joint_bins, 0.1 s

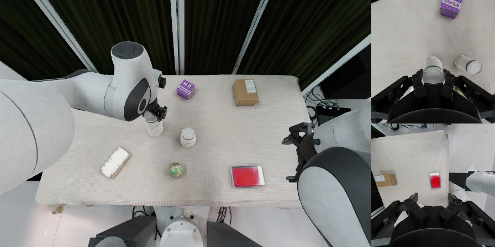R joints 0 -41 0 -153 0 113 44, 338 -253 311, 3 -1 -100, -100 -1 -3, 85. L joints 1 8 -10 -132 1 139 -43, 509 160 138, -3 -1 -100, -22 -98 1, 56. Camera 229 15 759, 39 2 -92, 8 -100 2

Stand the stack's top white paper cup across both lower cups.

128 128 128 128 128 128 128 255 127 128 128 128 128 128 127 168
